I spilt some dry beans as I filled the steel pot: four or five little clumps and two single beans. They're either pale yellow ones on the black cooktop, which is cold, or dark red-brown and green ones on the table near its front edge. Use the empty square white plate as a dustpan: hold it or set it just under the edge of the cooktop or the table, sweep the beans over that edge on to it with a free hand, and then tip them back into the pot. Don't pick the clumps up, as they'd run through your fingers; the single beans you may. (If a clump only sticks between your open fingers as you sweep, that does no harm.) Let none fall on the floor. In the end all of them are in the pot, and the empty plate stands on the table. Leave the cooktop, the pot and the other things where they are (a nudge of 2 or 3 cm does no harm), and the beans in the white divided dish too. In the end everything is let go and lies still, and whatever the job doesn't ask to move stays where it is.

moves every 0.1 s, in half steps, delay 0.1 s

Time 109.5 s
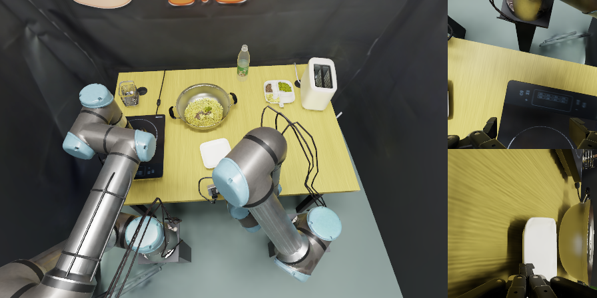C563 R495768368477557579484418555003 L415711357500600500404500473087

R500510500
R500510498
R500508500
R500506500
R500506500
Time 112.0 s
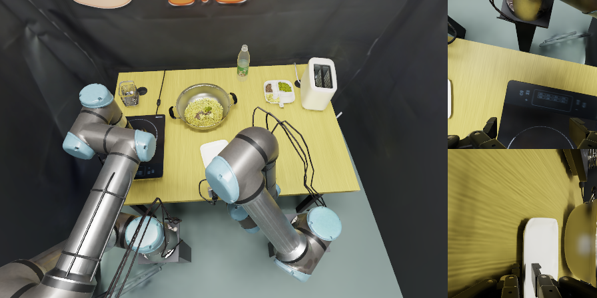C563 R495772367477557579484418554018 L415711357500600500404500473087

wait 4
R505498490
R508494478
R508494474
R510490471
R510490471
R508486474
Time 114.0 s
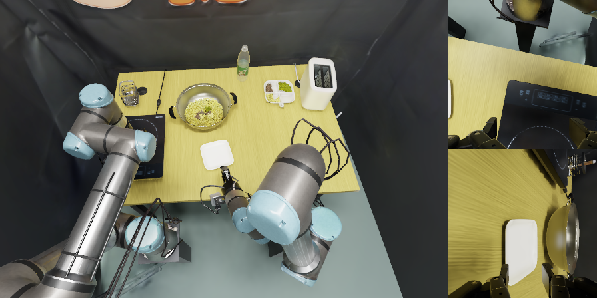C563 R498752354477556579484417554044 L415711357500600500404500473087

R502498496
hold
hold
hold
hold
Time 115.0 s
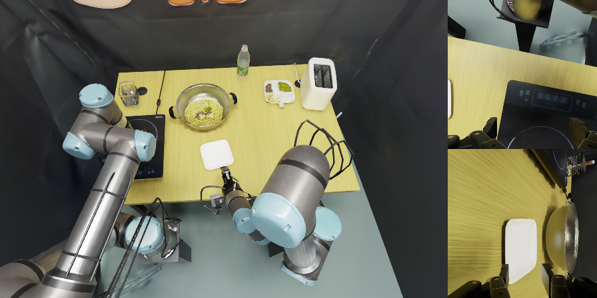C563 R499752353477556579484417554044 L415711357500600500404500473087

hold
hold
hold
hold
hold
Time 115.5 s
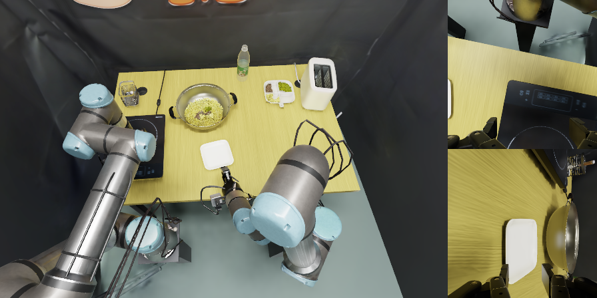C563 R499752353477556579484417554044 L415711357500600500404500473087

done
